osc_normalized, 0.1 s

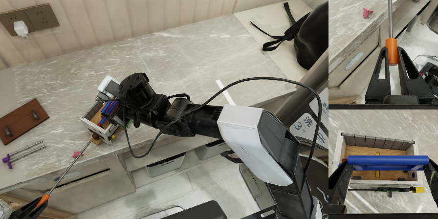R 444 39 166, 72 48 -50, 64 -74 21, 87. L 252 278 98, 59 -64 -49, -74 -67 -1, 14. Camera 81 10 675, 49 -16 -85, -31 -95 0

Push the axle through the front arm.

[0.000, 0.000, 0.000, 0.000, 0.000, 0.000, 0.09, 0.007, -0.014, 0.000, 0.001, -0.006, -0.020, 1.00]
